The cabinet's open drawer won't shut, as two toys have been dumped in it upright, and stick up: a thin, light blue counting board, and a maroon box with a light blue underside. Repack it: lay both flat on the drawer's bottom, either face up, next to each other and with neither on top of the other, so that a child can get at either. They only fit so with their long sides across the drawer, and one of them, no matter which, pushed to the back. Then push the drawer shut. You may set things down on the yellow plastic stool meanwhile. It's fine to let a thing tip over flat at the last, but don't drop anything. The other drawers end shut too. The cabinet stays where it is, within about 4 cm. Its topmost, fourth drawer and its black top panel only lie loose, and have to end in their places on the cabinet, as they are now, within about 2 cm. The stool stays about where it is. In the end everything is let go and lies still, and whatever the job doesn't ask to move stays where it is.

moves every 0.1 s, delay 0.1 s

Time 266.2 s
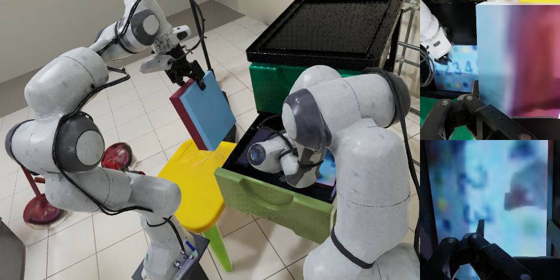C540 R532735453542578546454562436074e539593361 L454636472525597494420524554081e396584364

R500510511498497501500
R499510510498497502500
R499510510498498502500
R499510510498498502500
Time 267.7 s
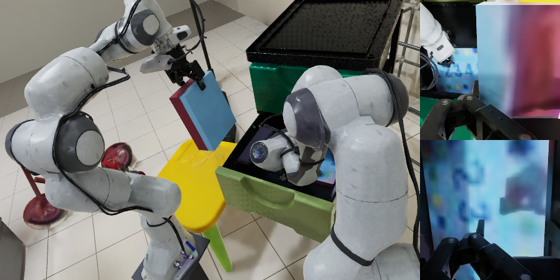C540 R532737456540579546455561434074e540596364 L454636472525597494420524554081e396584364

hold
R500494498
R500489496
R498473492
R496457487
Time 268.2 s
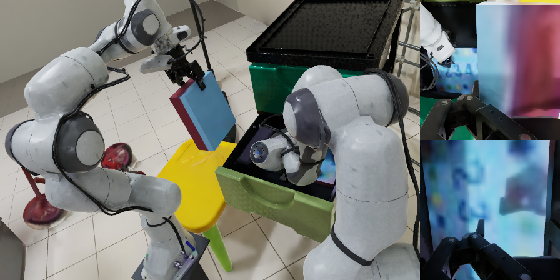C540 R532737456539580546456560433074e540594362 L454636472525597494420524554081e396584364

R493436478499502501500
R491422467499503501500
R490421455498505501460
R490427447498506501460
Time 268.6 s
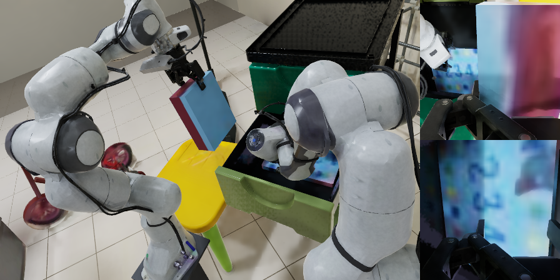C540 R528720455538581545454558433072e538588351 L454636472525597494420524554081e396584364

R490438442497507501460
R492446440496508501460
R491450439495509502460 L505500497
R489450439495509502469 L511500494500500499490
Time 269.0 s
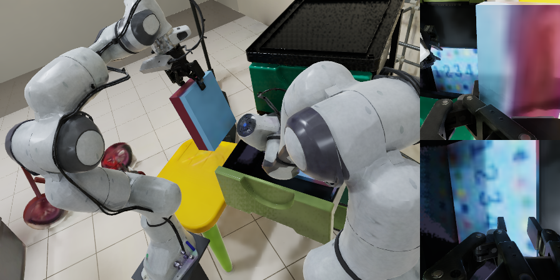C540 R524703444538584540448555434016e535581330 L454636472525597494420524554081e396584364

R483447433495511503484 L527501485498500497490
R477446427495512503500 L542502476497500496490
R468452419496515503500 L561504465496500494490
R461460413497517503500 L574505458495499493490
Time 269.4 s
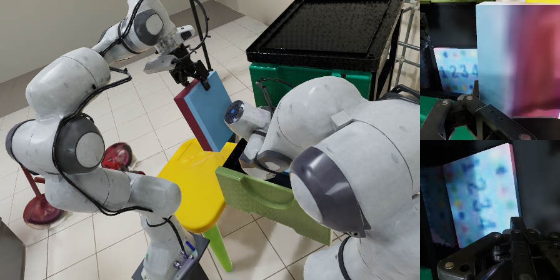C540 R518688430539587531439550439000e533580311 L463636467528596491421528555081e397584363

R454476410498520503500 L581510454494499492490
R451488410500523502500 L582515453494498491490
R453502416501524502500 L575528456493498490490
R456511423501524502500 L567539459492497489490
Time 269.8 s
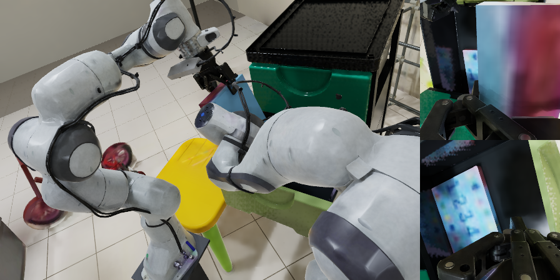C540 R502681407543587523428548451000e533581297 L487639452535592485425538554081e396584363

R466524438501522502500 L553552466491497488490
R475535450501521502500 L542560471491497488490
R486554466502520503500 L532565476491497488490
R495573476502519503500 L528568479491498488490
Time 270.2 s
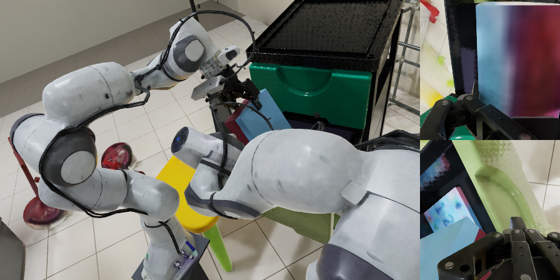C540 R492688394546587519420550467000e530582297 L500654442546586478429550550081e395584364

R501585486502518504500 L526569480491499488490
R506589493503516503500 L527570480491499489490
R507579497502514502500 L527568481492500489490
R505569496501512502500 L526566482492500490490
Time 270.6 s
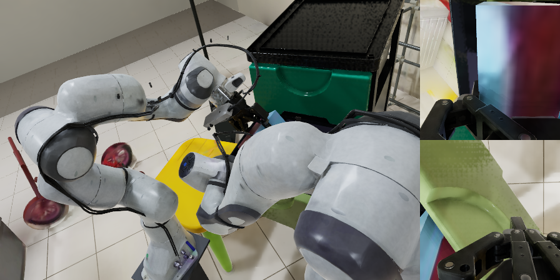C540 R493711393545587518414548481000e527581310 L507674436556578472436563545081e397582369

R503554495500510502500 L522559486492500492490
R502542494501509501500 L519553489493499493490
R501528494501507500500 L515543494494499495490
R499519495501505500500 L512535497496499496490
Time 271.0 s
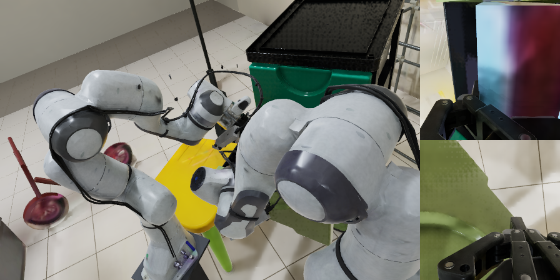C540 R494725393545588515412547488000e526581326 L511691431562571467442570541081e403580379

R499510495501504500500 L509530498496499497490
R500505495501503500500 L508527499497499497490
R502502495 L507527498497499498490
R503501495 L506527498497500498490
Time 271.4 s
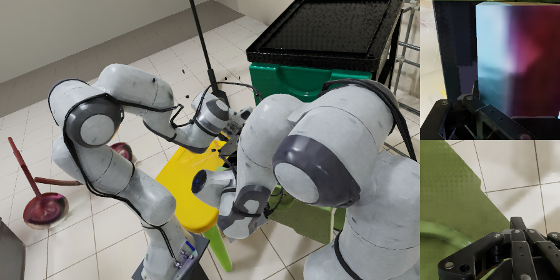C540 R493727394544589514412546489000e526582331 L512698431565569466444572540081e408579386

R503501495 L506524498497500498490
R503501495 L506521498
R503501495 L507514499
R503501494 L507508500
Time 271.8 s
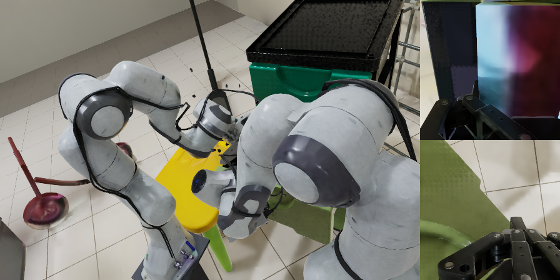C540 R493727394544589514412545489000e526582331 L512704431565567465445574539081e412579390

R504502494 L507504500
R504502494 L507502499
R504502495 L506503499
R504502495 L506503498
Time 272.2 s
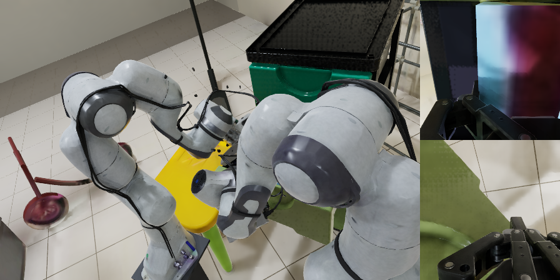C540 R492727394544589514412545490000e526582331 L512705431565567465445574539081e413579391

R504502495 L506503498
R504502495 L506503498
R504502494 L506503498
R504502494 L506503499
R505501495 L505503499
R505501496 L503503500
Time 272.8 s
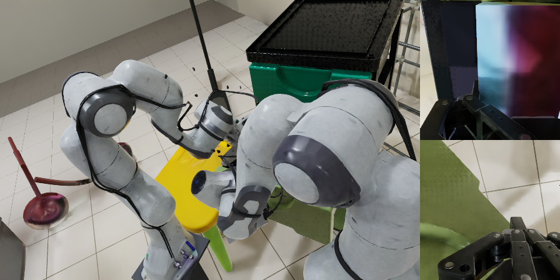C540 R492727393544589514411545491000e526582331 L513705430566567465445574538081e413579391

R505501497 L502503500
R505501496 L502502500
R504501496 L502502500
R504501496 L502501500
R504501496 L502501500
R504501496 L502501500
R504501496
R504500497
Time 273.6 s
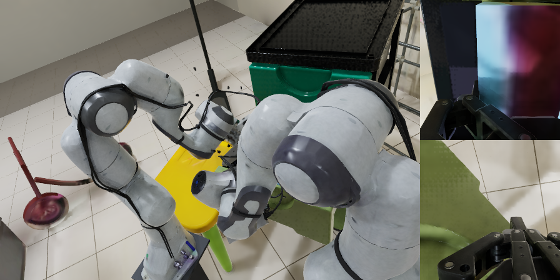C540 R493727393544589514412546491000e526582331 L514705430566567465445574538080e413579392

R503500498
R502499499
hold
hold
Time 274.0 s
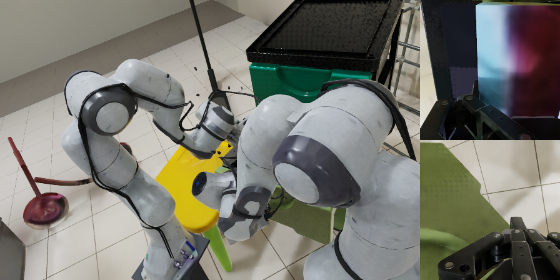C540 R493728392545588514412546491000e526582331 L514705430566567464445574538080e414579392

hold
hold
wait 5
L499500500500500500514
L499500500500500500508
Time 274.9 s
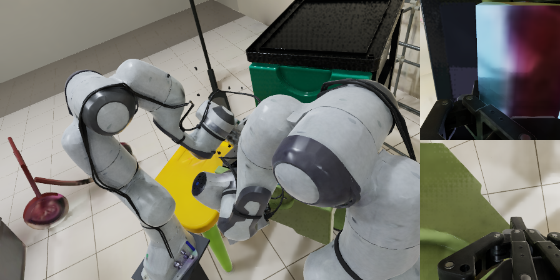C540 R493728392545588514412546491000e526582331 L514705430566567464445574538080e414579392

L499500500500500500508
L499500500500500500507
L498501498
L497502498
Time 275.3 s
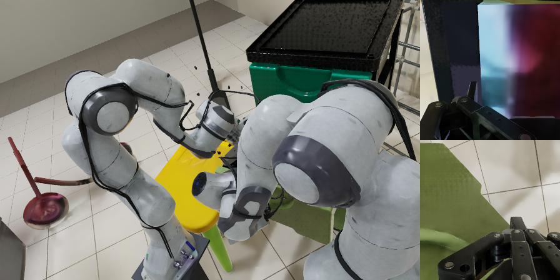C540 R493728392545588514412546491000e526582331 L514705431566566465445575538088e414579392

L497502498
L497502498
L497502498
L497502497
L497502497
L494499499
L490495500
L485490503
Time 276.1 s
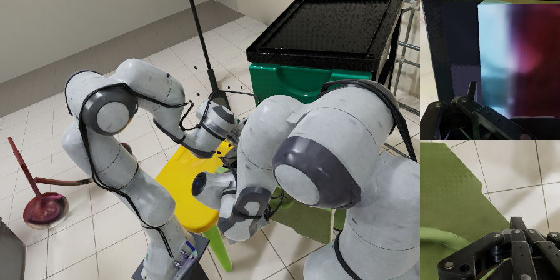C540 R494727392545588514412547491000e526582330 L514705431566566465445575537088e413579392

L480486504
L475482504
L472480504
L468477505
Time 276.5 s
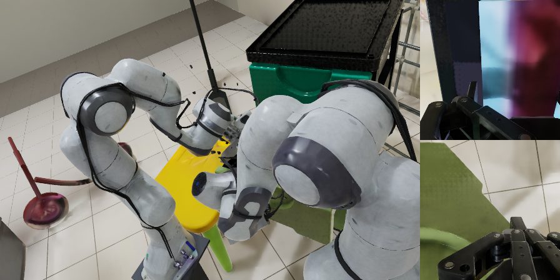C540 R494727392545588514412547491000e526582330 L512701434567565465447576538088e410579390

L466474506
L455465513500500504500
L448457516500500504500
L437450526502500507500
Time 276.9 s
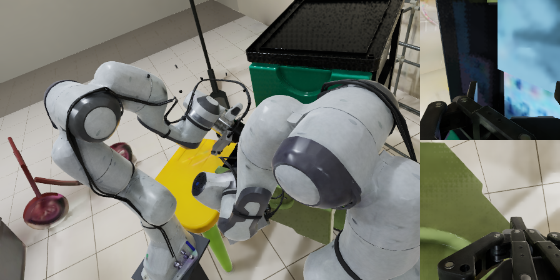C540 R494727392545588514412547491000e526582330 L504692439567565464447576538088e403580383

L430447533503500510500
L427449539505500514500
L427452544506501517500
L432460544506501518500
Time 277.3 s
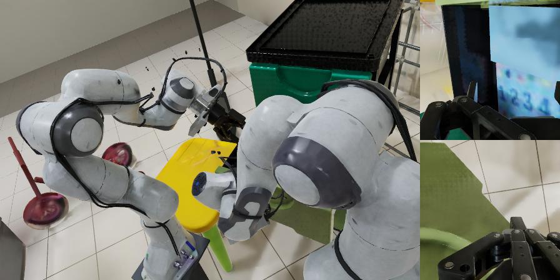C540 R494727392545588514412547491000e526582330 L485675450561571465443570542088e395581374

L438466543505501519500
L448475537504500517500
L455481532503500516500
L466489524502500514500
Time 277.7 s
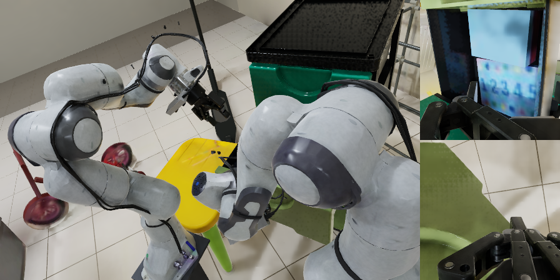C540 R494727392545588514412547491000e526582330 L470663460552580469436560548088e395582371

L473496519500500512500
L481502514499499510500
L486507511499499509500
L488509508499499508500
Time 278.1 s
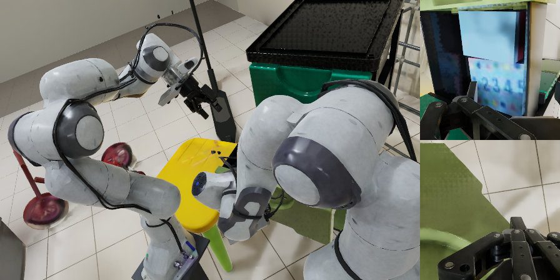C540 R494727392545588514412547491000e526582330 L466660464549582470434557549088e395582371

L489509507499499507500
L489508506499499507500
L489507506499499507500
L489507506499499507500
L489507506499499507500
L489507506499499507500
L489507506499498507500
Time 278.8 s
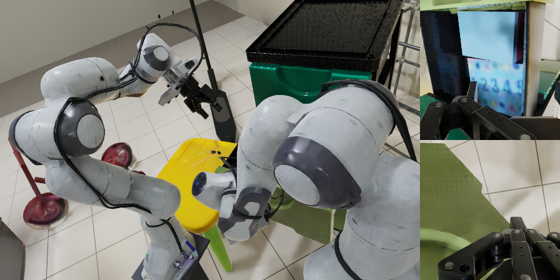C540 R494727392545588514412547491000e526582330 L465661464548583470434556549088e396582372

L491506506499498506500
L494504504499499504500
L496503503500499503500
L497503502500500503500
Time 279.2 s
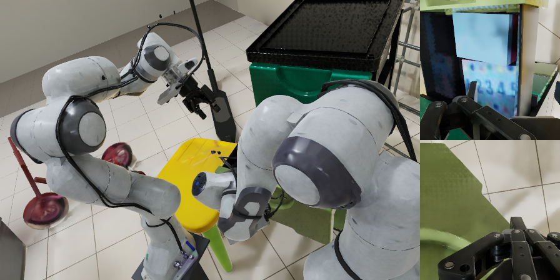C540 R494727392545588514412547491000e526582330 L464662465546584470432555548088e396581373

L497503502
L497503501
L497503501
L497502501
L498502501
L498502501
L498502501
L498503501
L498503501
L498502501
L498502501
L499502501
L499502501
L499502501
L499502501
L499502501
hold
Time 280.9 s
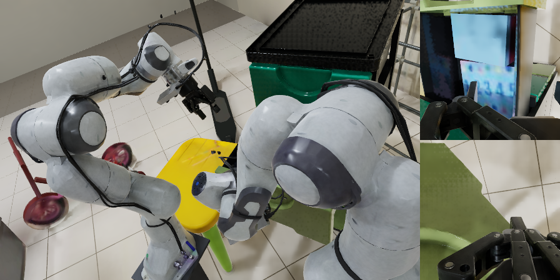C540 R494727392545588514412546491000e526582330 L463662465544584470431554548088e396581373

hold
hold
hold
hold
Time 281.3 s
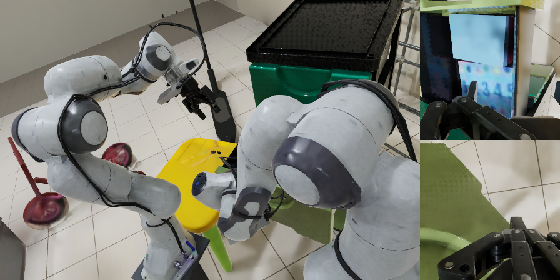C540 R494727392545588514412546491000e526582330 L463662465544585470430553548088e397581374

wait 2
R503500505501500499500
R505500509
R510500516503500497500
R515500524505500496500
R519500531506500496500
R521501534506501496500
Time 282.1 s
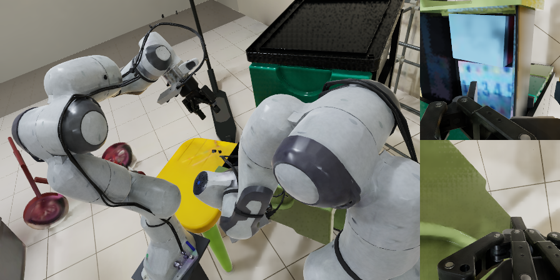C540 R497727396546587517413548491000e527582331 L463662465544585470430553548088e397581374

R525503541505501496500
R529504548505501496500
R536505559505502496500
R541506568505502496500
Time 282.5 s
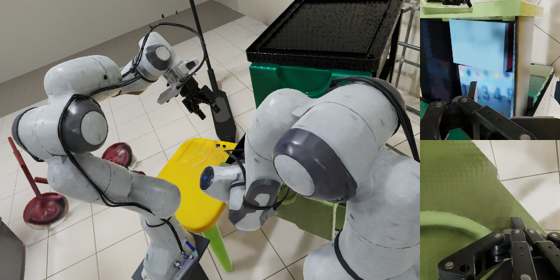C540 R504726406549585521415551492000e529583335 L463662465544585470430553548088e397581374

R544507572505503496500
R544508573505502496500
R544508573505502496500
R544508573505501496500
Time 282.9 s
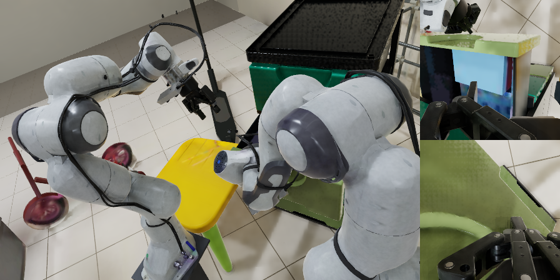C540 R516725424551582524416554496000e533585344 L463662465544585470430553548088e397581374

R544508573505501495500
R544508573505501495500
R543508571505500495500
R541508568505500495500
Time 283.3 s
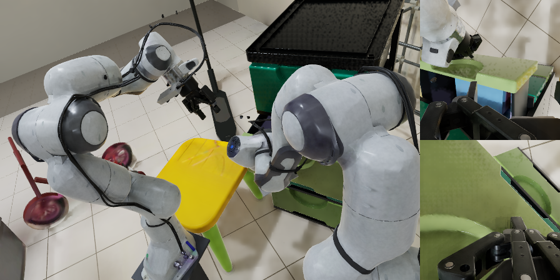C540 R528725442554580528417556500000e537589353 L463662465544585470430553548088e397581374

R536509560504499495500
R531509552503499496500
R526509544502499496500
R523509539501499497500
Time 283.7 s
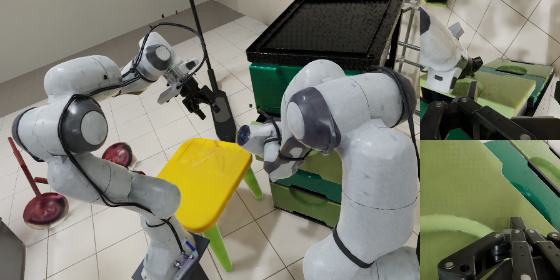C540 R537725455555578530418557502000e541592359 L463662465544585470430553548088e397581374

R521510535501499497500
R520510532501499497500
R517510528501499497500
R515510524501499497500
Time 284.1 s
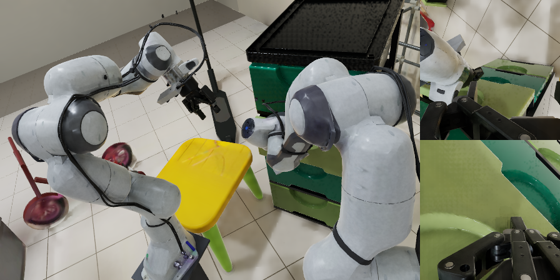C540 R541725462555578530418557502000e542595362 L463662465544585470430553548088e397581374

R513510521501499497500
R513510520501499497500
R513510519501499497500
R513510519501499497500
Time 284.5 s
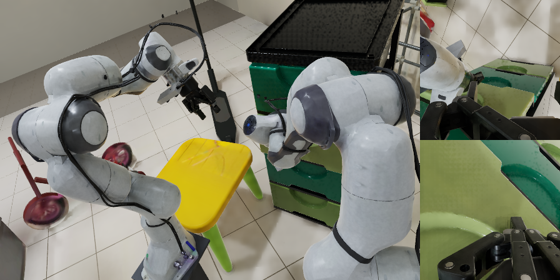C540 R543725465555578530418557502000e543596364 L463662465544585470430553548088e397581374

R513511518501499497500
R512511517501498497500
R511511515501498497500
R509511513
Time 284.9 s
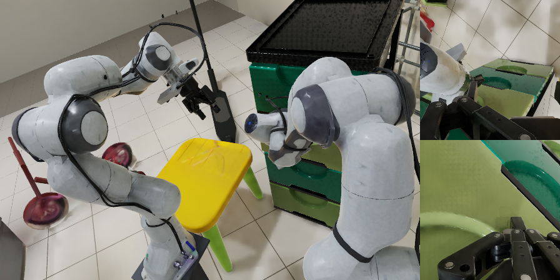C540 R544725466556578530418558502000e544597365 L463662465544585470430553548088e397581374

R509511511
R508511511
R507510510
R506509508
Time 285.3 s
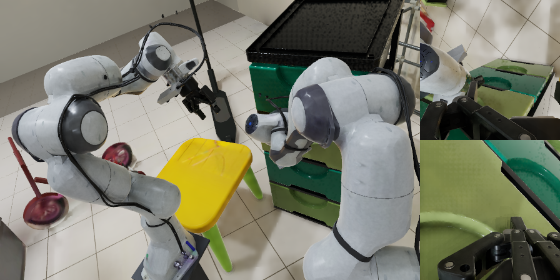C540 R545725468556577531419558502000e544597366 L463662465544585470430553548088e397581374

R506508507
R506507506
R506507506
R506507506
R506507506
R506507506
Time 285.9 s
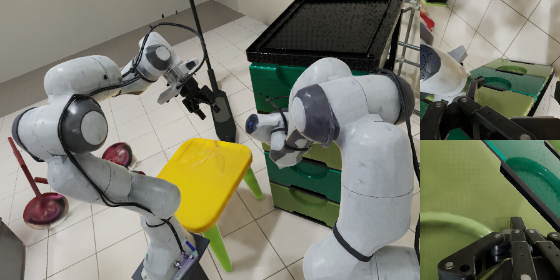C540 R545726468556577531419559501000e544598366 L463662465544585470430553548088e397581374

R506507505
R504505503
R502503502
hold
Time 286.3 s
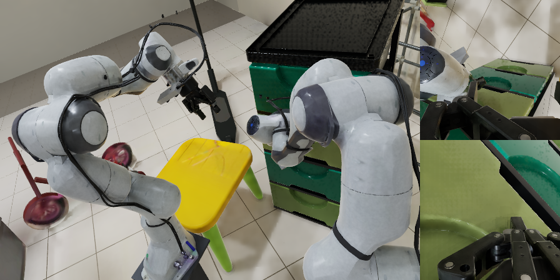C540 R546728469557576531420559500000e544599368 L463662465544585470430553548088e397581374

R501498500
R501497500
R501497500
R501497500
R501497500
R501497500
R501497500
